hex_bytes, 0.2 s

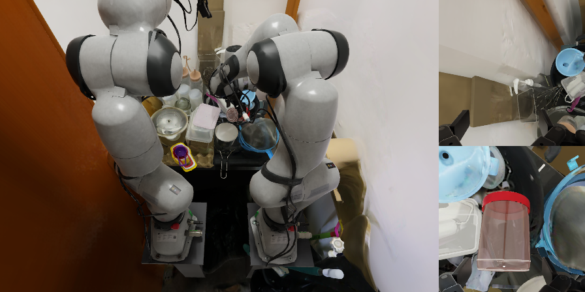R 61 811 829, 3 100 4, 59 1 -81, 90. L -48 385 998, 30 80 52, 6 53 -85, 89. Camera 959, -1 80 60, 100 2 0

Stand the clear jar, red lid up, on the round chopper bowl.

7FC80384A800800800000800800800800800800002
